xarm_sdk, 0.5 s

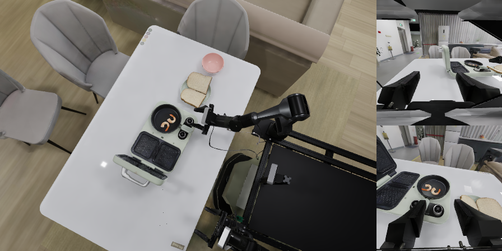R 416 -125 156, 89 13 -43, 19 -98 8, 60. L 184 286 193, 100 -3 -3, -3 -100 -4, 83. Camera 301 187 1202, 12 -24 -96, -90 -44 0
right.set_servo_cartesian([416.4, -125.2, 156.4, 169.4, -63.8, 20.4])
right.set_gripper_position(614)
left.set_servo_cartesian([183.8, 286.2, 193.1, -129.1, -87.2, -52.8])
left.set_gripper_position(850)

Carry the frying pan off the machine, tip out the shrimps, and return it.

right.set_servo_cartesian([349.8, -64.2, 132.0, 178.5, -75.4, -0.6])
right.set_gripper_position(635)
